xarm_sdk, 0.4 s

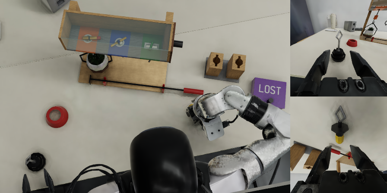R 220 -144 63, 22 7 -97, -30 95 0, 46. L 100 330 61, 98 17 -9, 17 -99 0, 48. Camera -5 42 1085, 27 -4 -96, -16 -99 0
right.set_servo_cartesian([219.7, -143.9, 63.4, 179.9, 13.7, -162.3])
right.set_gripper_position(488)
left.set_servo_cartesian([100.5, 330.5, 61.1, 177.1, -84.8, 12.5])
left.set_gripper_position(512)

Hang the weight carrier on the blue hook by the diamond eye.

right.set_servo_cartesian([219.7, -144.0, 63.3, 179.9, 13.7, -162.3])
right.set_gripper_position(484)
left.set_servo_cartesian([99.4, 332.0, 61.0, 172.0, -84.5, 18.1])
left.set_gripper_position(517)
